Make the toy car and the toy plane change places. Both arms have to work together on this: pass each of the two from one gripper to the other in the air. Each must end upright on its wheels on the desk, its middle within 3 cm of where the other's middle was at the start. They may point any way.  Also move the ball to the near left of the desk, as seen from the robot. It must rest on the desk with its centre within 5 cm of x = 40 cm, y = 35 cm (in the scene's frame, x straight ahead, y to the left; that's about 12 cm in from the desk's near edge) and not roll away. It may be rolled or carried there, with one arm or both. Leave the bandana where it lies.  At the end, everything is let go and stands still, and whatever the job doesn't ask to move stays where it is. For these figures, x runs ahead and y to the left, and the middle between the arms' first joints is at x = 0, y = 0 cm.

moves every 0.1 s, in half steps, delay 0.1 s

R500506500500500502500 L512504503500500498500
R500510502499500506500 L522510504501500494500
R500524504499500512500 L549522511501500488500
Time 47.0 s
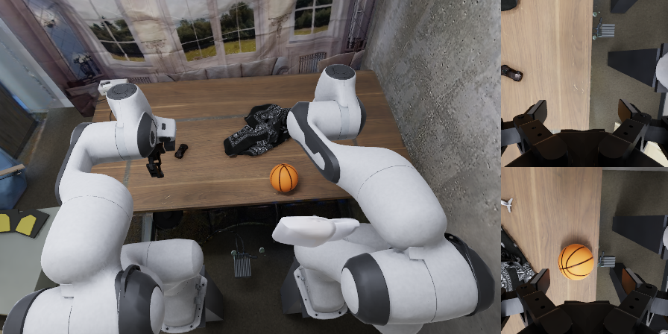C560 R546709388498600502510502400085e559625269 L421710373501600501510501401085e434626256

R499536506498500520500 L577534518500502480500
R499542506498500520500 L581540516500502480500
R497548506496500522500 L587550517498502480500
R495550506496500524500 L588554519498500478500
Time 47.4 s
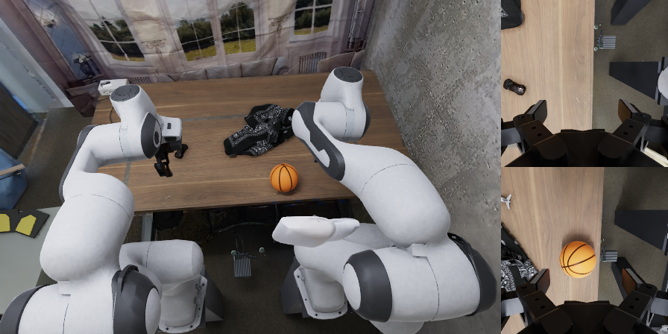C560 R547712389491600502508503400085e560625270 L430713376510599503509502400085e432626257

R493552507495498526500 L594558522499500476500
R491546507496498522500 L579550518496500479500
R491546507498498522500 L579550518496500479500
R487546507498498524500 L583550519496500479500
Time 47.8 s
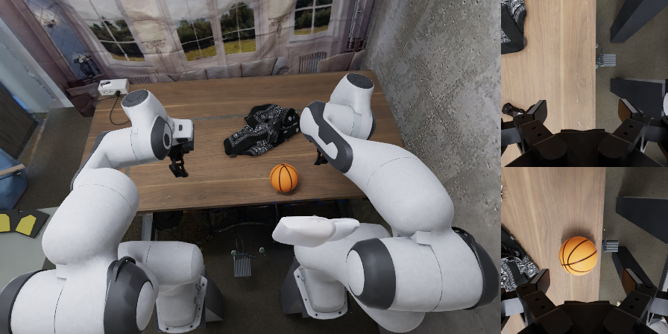C560 R547717389481598501507502400085e561624273 L440718378519598503508502400085e430624261

R487550507497498526500 L592552522499500476500
R489544505496498520500 L577548516498500480500
R491546507496498520500 L577550516498502480500
R489546509496498522500 L579550516498502480500
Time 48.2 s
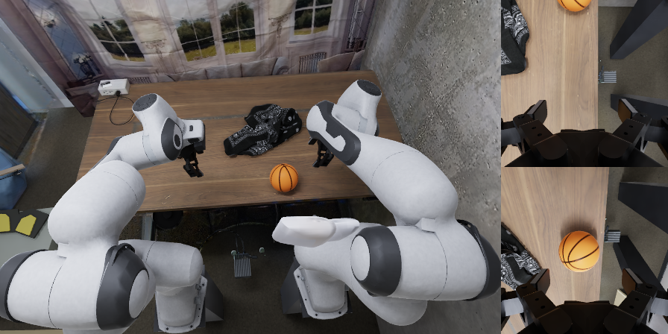C560 R547723390471596500507502400085e563622277 L453723381530595504509501400085e428621267

R489550509498498524500 L586552519499504476500
R491544507498498520500 L573548514498504480500
R493546507498500520500 L573552516498502480500
R491546507498500522500 L577552518498502480500
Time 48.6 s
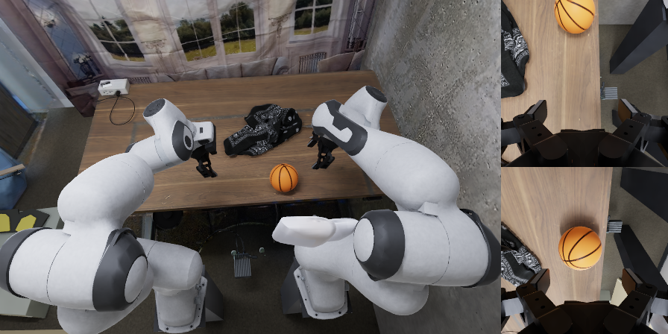C560 R547728391461592499506502400085e565621283 L465728383539592504508501400085e427619275

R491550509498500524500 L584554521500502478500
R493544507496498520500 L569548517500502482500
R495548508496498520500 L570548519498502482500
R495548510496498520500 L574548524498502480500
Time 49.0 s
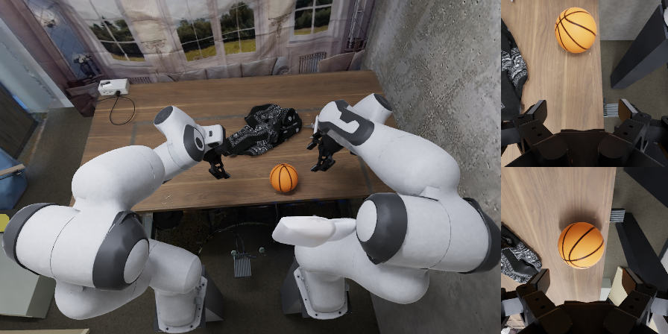C560 R547733392451587499506502400085e566620289 L476733385548587504508501400085e427618283

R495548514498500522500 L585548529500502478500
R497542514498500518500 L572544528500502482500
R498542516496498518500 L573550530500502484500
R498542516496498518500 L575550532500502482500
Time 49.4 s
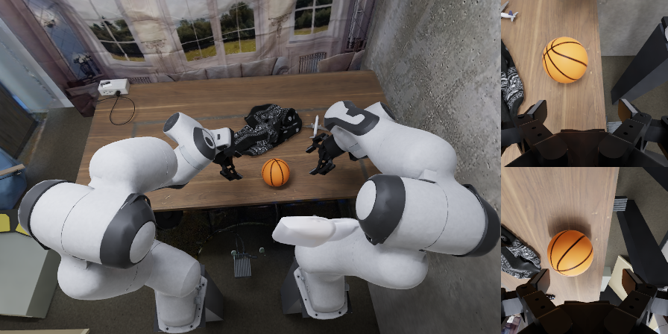C560 R546739392443582499505502400085e567619296 L487738387558582504507500400085e430618293

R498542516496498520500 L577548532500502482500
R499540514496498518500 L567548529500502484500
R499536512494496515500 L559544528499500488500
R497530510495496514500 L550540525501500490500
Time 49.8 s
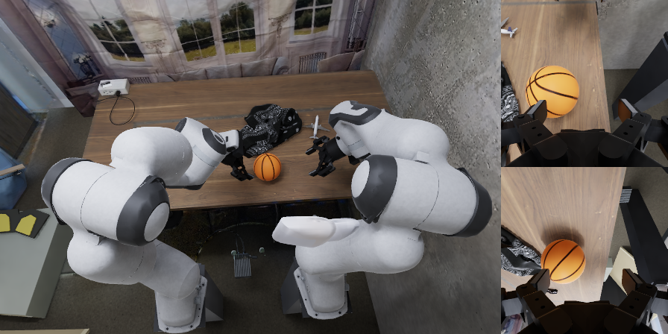C560 R547744394436577499504502400085e566618305 L497742389565576504506500400085e434618302

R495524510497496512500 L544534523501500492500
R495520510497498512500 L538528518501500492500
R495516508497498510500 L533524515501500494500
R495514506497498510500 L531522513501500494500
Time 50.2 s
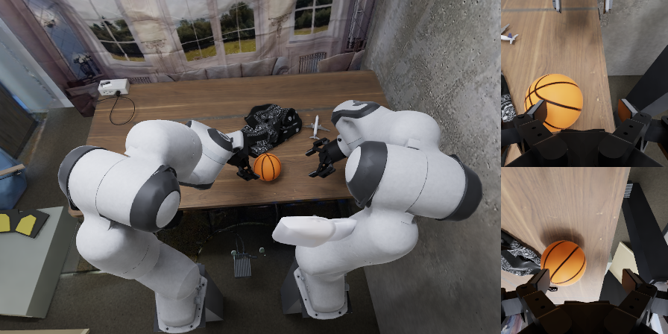C560 R547746394433574498504501400085e565618311 L502745392568573505506500400085e438619308

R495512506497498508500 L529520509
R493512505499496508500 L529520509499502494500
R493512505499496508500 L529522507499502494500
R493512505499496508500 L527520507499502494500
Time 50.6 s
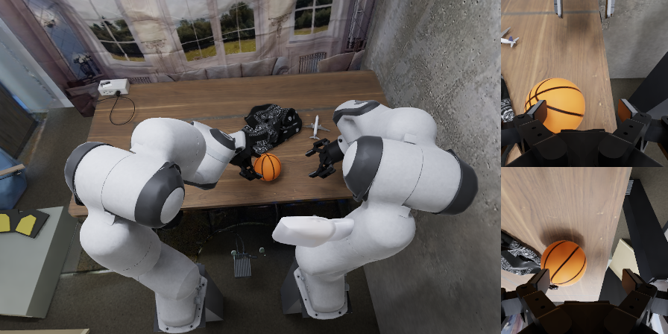C560 R547747395431572498504501400085e564618314 L504746392569572505506501400085e439620310

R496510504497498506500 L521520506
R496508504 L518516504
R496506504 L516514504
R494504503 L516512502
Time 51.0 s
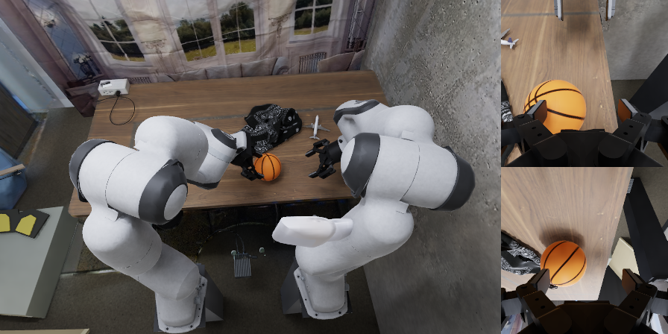C560 R547748395431572497504500400085e564619316 L505747393570571505506500400085e440620312

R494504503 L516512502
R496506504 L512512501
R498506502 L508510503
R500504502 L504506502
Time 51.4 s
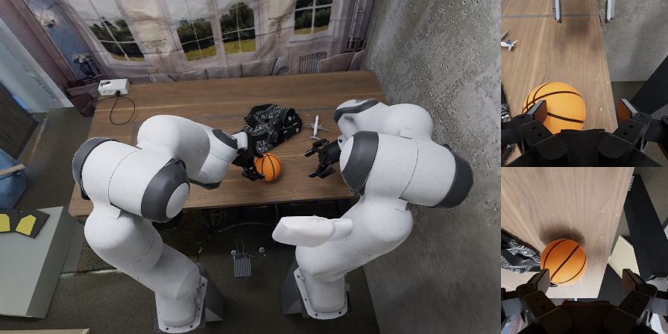C560 R546748395429571497505500400085e564619317 L506748393571570504506500400085e441621313

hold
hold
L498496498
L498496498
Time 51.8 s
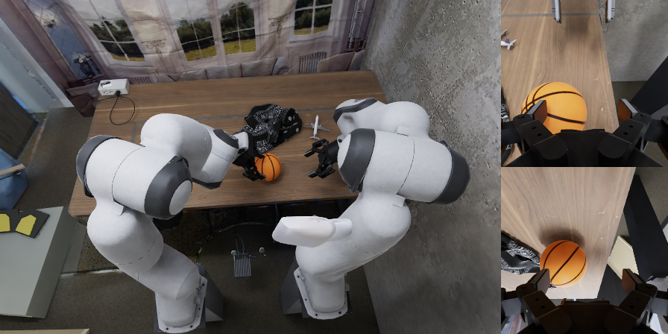C560 R546749395430571496505499400085e563619318 L507749393571570504506500400085e441621314

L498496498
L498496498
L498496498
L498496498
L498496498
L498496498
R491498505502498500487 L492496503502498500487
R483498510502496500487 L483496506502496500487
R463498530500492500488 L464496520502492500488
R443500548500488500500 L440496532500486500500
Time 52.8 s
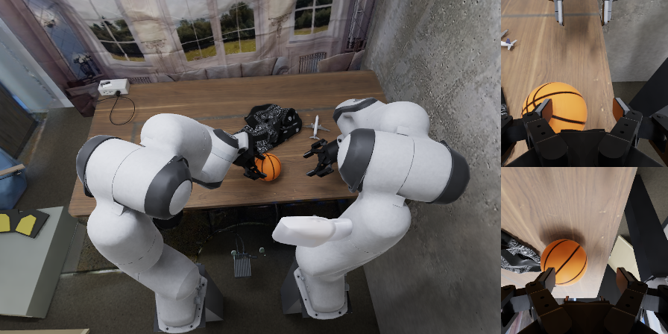C560 R545748396429570496506501400072e562619319 L506749394571570504506500400072e441621314

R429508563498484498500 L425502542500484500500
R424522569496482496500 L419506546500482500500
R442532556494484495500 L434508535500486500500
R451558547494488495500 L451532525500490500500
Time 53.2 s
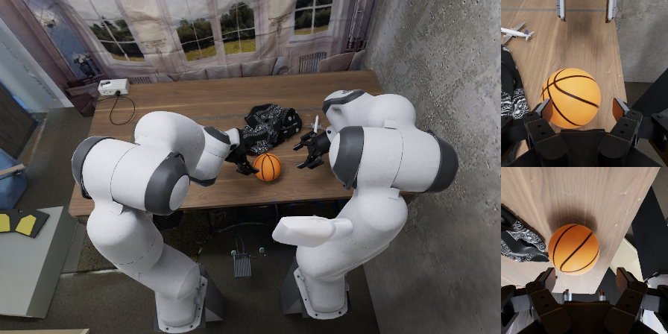C560 R533746405429570492513502401072e558620325 L496749401570570511515501401072e440621315

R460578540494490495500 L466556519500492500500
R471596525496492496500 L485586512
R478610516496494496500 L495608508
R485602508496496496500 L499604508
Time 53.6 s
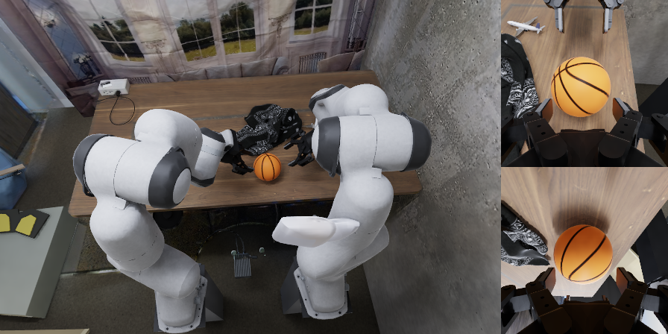C560 R527756409429569489516501401072e552624336 L493755402571569515519502402072e441623320

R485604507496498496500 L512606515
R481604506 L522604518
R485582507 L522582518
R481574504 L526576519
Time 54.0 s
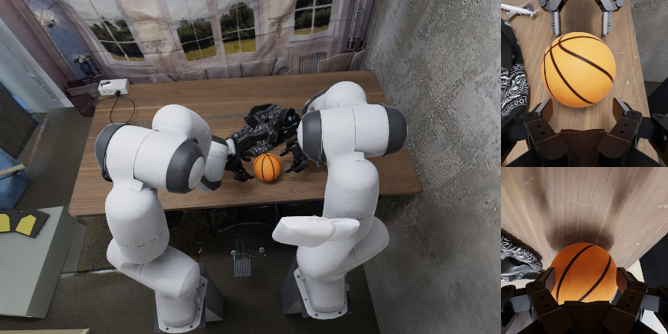C560 R524768408429569488517500401072e547630346 L495768402570570514519501402072e446628329

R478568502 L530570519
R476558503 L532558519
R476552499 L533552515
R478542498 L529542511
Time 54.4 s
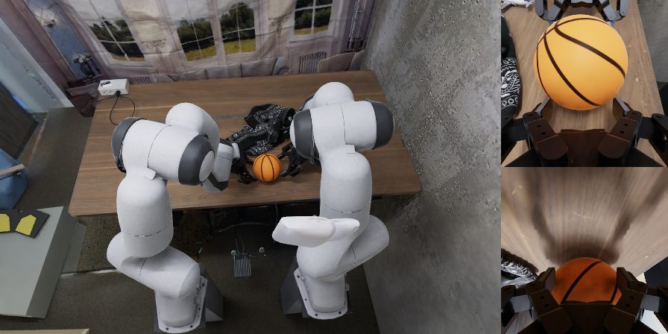C560 R521775409429570488517500401072e544633351 L498775404570570514519501402072e449632336

R478534496 L527534509
R482526496 L521524508
R486518497 L517516506
R488508497 L514506503
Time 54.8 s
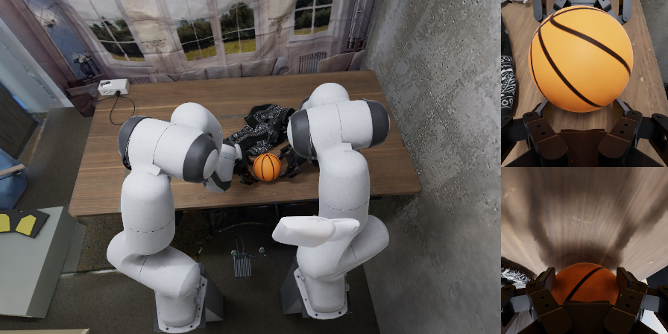C560 R520777409429570488517500401072e543634352 L500777404570570514519501402072e450634338

R490500497 L512498503
R492484497 L510482503
R492468497 L510466503
R492448497 L510446501
R493434493 L510432499
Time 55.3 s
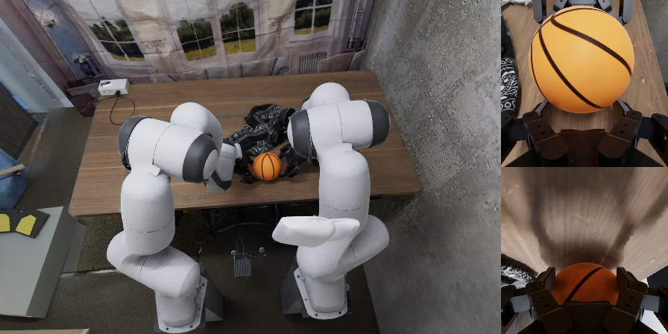C560 R520776409429570489517501401072e543634351 L500776405570569515519502402072e450634337

R493434487 L509434491
R492442481494498497500 L506440485496504504500
R491460475494498497500 L504460478494504503500
R491478471492498497500 L504478476494504503500
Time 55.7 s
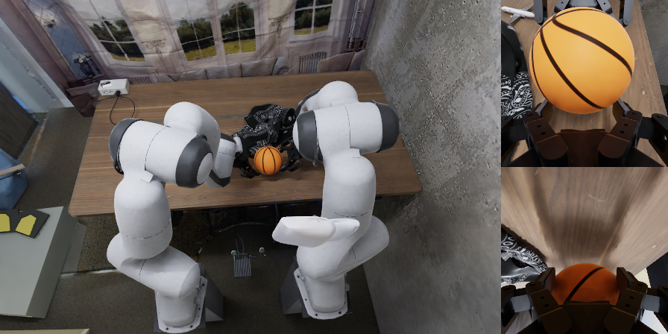C560 R520767412429570490517503402072e546630347 L501767407571569516520503402072e448630333

R493490471492498497500 L504490478494504503500
R493494473492498495500 L504498478493504505500
R493496475492498495500 L504498480493504505500
R493494475492498495500 L504498482493504505500
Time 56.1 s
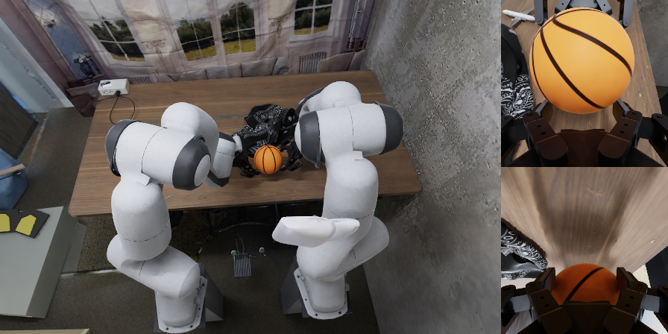C560 R520767411429570490517503402072e546629345 L501766406571569515520502402072e447629331

R492494481494500497500 L503496486496504504500
R491494487 L503494490
R491496491 L503494494
R492500495 L502494498
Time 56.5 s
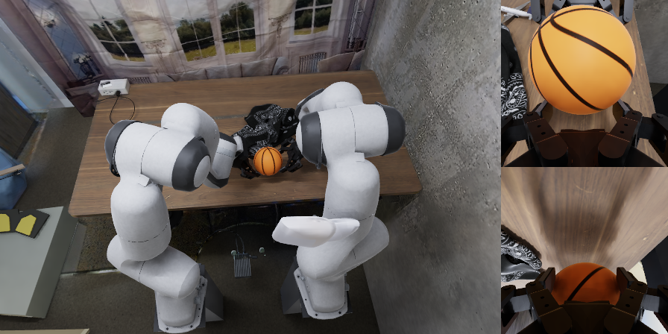C560 R520766409430570488517500401072e547628344 L501766405570571513518500402072e447629330

R494502497 L504496500
R496502500 L506498501
L506498503
L506500503
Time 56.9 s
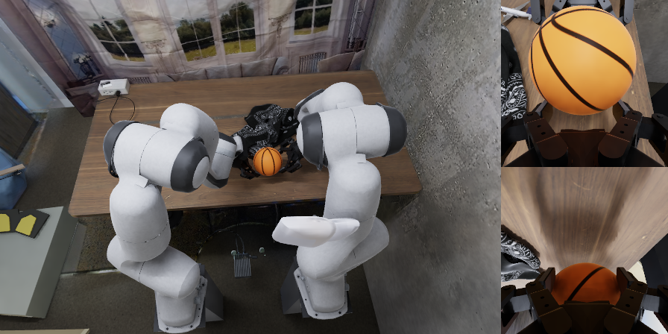C560 R519766408431571488517500401072e547628343 L501766404569571513518500402072e447628330

L506500503
L506500503
L504500502
L504500502
L504500502
R492502501 L498500502
R486500501500498500500 L492498501500498500500
R460500500500494500500 L466498498500494500500
R436496497500492500500 L442496494500492500500
R410494497500490500500 L416492491500490498500
R394492499500490502500 L402486492502488496500
R392490499500490502500 L400482494502490496500
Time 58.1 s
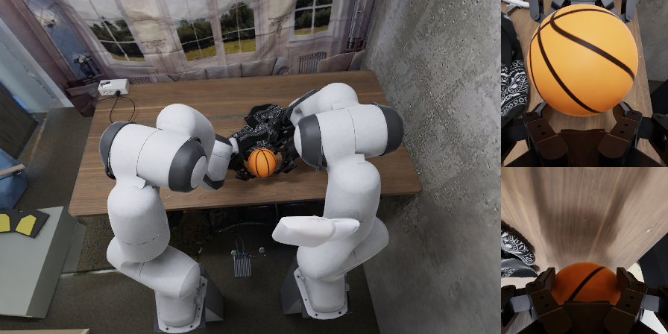C560 R510766407432572484522499402072e544628342 L492767403567573515523499403072e445627328

R394492499500490504500 L400478494505490494500
R396492499500492504500 L402476494505490492500
R396496499500492504500 L402478494505490492500
R424500500500494504500 L428480498505494492500
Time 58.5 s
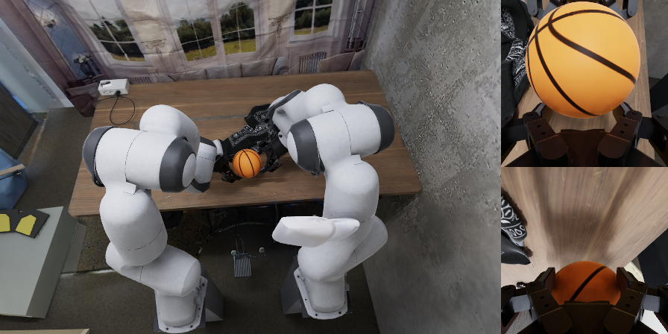C560 R497764406433572481527499404072e541628341 L479766401566573518528499404072e440625326

R422504500500494504500 L428480498507494493500
R419508502500494504500 L424482498507494495500
R407510500500492504500 L412482495507492495500
R423514502500494502500 L428482498507492495500
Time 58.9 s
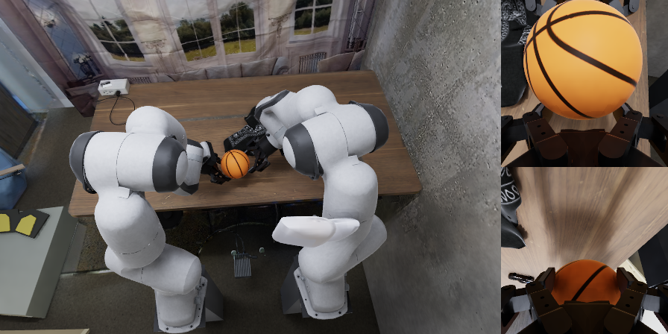C560 R484761405434571478532500405072e538628341 L467766399565573521532498405072e436624323

R419520502500494502500 L424480496507492493500
R415522501498492502500 L418480495507492493500
R405524500498492502500 L408480494507490493500
R423524504498494502500 L428480498507492493500
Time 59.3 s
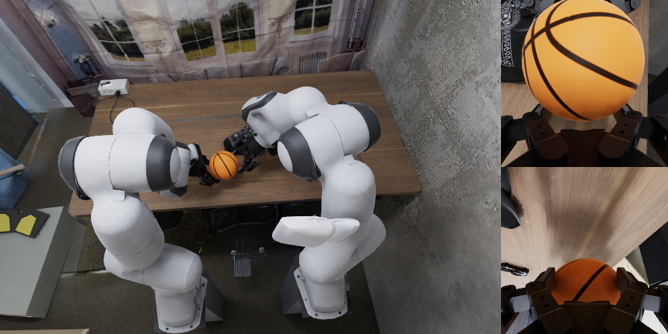C560 R473760404435572475536500407072e534629341 L455766397564573523536498407072e432623321

R419526502498494502500 L424482498507490495500
R417528501498492502500 L420482496507490495500
R407528500498492502500 L410482495509490495500
R425528502498494502500 L428482496509492495500
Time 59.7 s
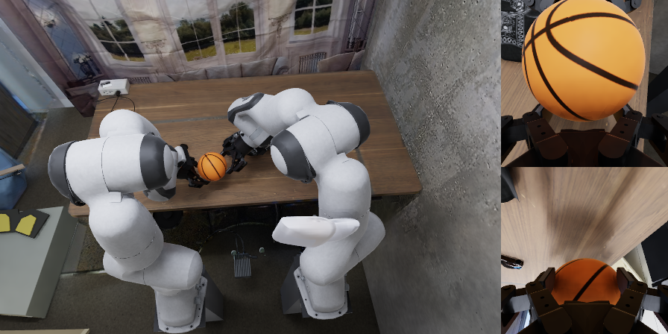C560 R461760403436572472540500408072e530631342 L444766395563573526540498408072e429622320

R420528500498494502500 L424482494509490495500
R416530497498492502500 L420484494509490495500
R406530496498492502500 L410484491509490495500
R424530500498494502500 L428482495509492493500
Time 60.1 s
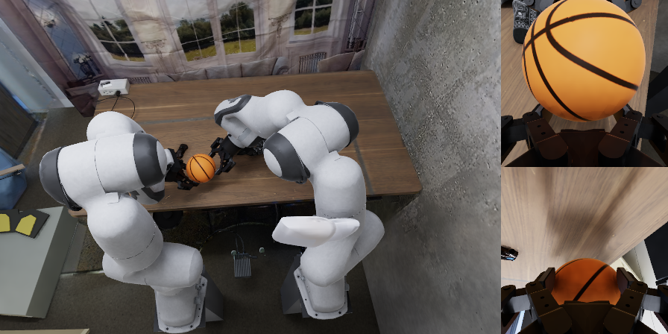C560 R450760401437572470544501410072e526634343 L433766393562573529544498410072e426622319

R420532498498492502500 L424484492509490495500
R418532497498492502500 L422486492509490495500
R408534496496490502500 L413488489507490495500
R426534498496492500500 L430488493507492495500
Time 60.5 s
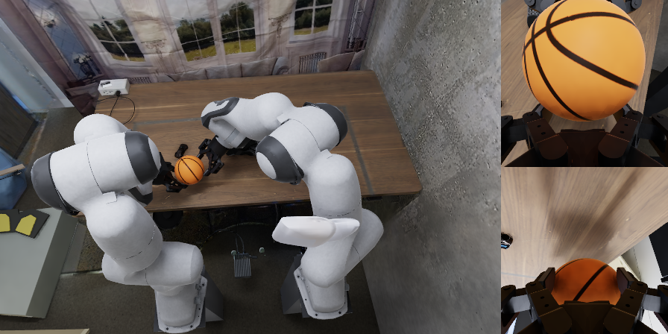C560 R438761400437571467547501412072e522637344 L422766391560573532548499412072e423622318

R422536500498492500500 L426490494509492495500
R417536501498490498500 L422492496509492495500
R407536500498490498500 L414494493507490495500
R425536502498492498500 L430496499507494495500
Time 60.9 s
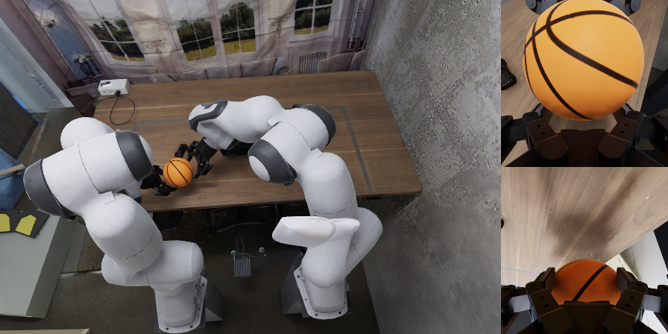C560 R427761397439570464551500414072e517640346 L411765388559573535552499415072e420622318

R421542502500492498500 L426504496507494495500
R420548500500490498500 L424512496507494495500
R420548500500490498500 L424518494505494494500
R418558499498490498500 L424532494505494494500
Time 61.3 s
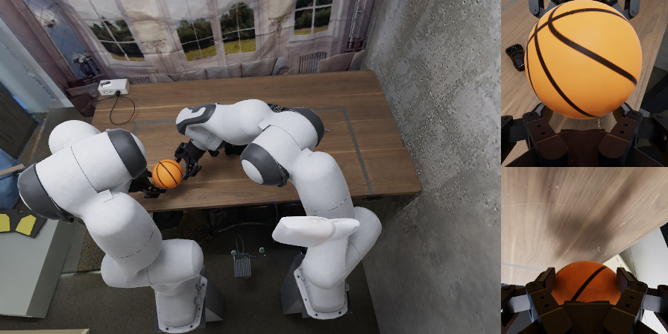C560 R416763396440571462554501416072e512645347 L401766385557572539557500418072e417623319

R424566500498492498500 L428540495505496494500
R439566504498492500500 L444538500505498494500
R453570507 L457542504504498496500
R465568510 L469542507504498496500
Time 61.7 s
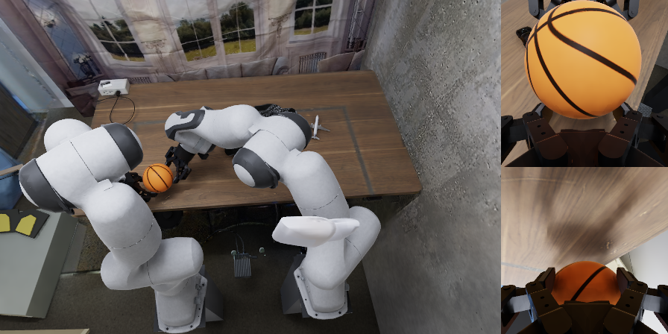C560 R408767394442571460557500418072e508650349 L393769383556572540559499419072e414625323

R474564513 L477540510506498497500
R480558514 L483536512509498495500
R484552516 L488534515509498495500
R486548517 L490532515509498495500
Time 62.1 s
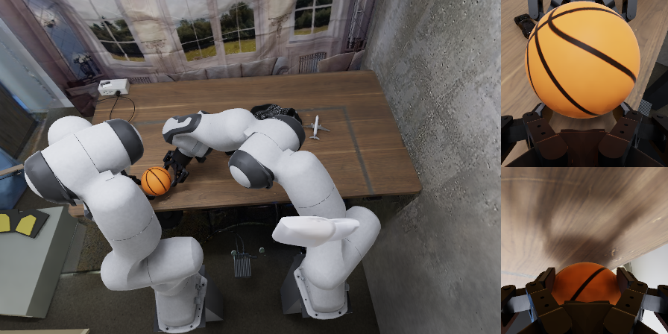C560 R405773393442570458558499418072e505655351 L390774382556573539558498419072e413628329

R490542517 L492526515509498495500
R490542517 L494526515508498497500
R492542517 L494526515510496497500
R492538517 L495522514510496497500
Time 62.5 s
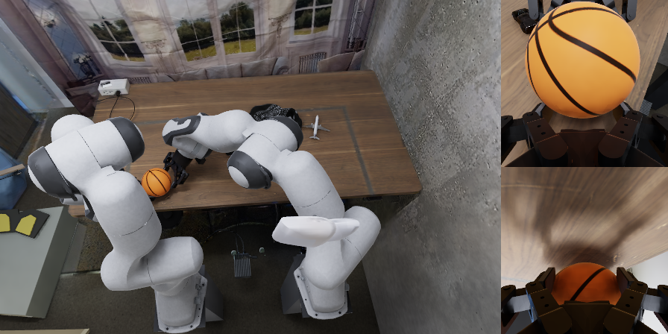C560 R405775393443571458557498418072e504657352 L390777382557573538558498419072e412630332

R492536515 L495522514510496497500
R492536515 L495520514508498497500
R492532517 L495518514508498497500
R492530517 L495514514508498497500
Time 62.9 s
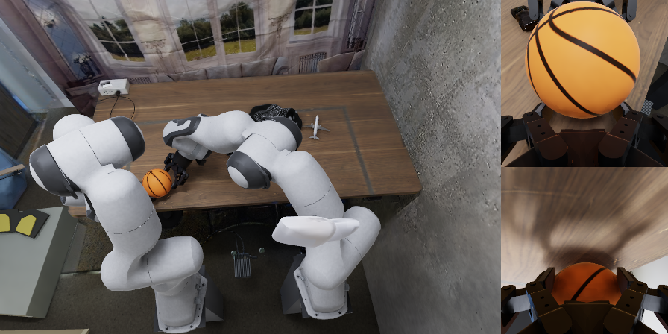C560 R405777393443571458557498418072e503658352 L390778382556573538558498419072e412631333

R492528517 L495514514508496497500
R492528517 L495512514509496495500
R492528517 L495512514509496495500
R492526515 L495512512508498497500
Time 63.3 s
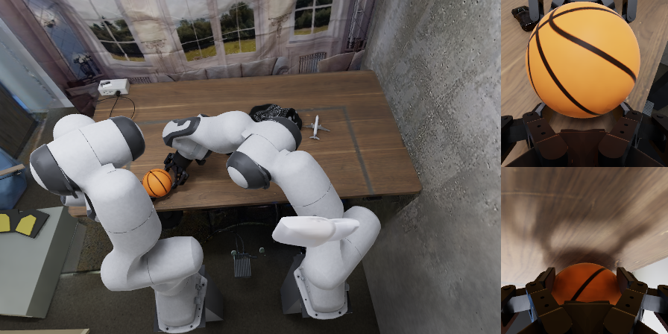C560 R405778393443571458557498418072e503659352 L390778383557572540559498419072e411632334

R495522514 L495512510506498499500
R497518512 L495512506
R499510510 L496508502
R501504508 L494506497
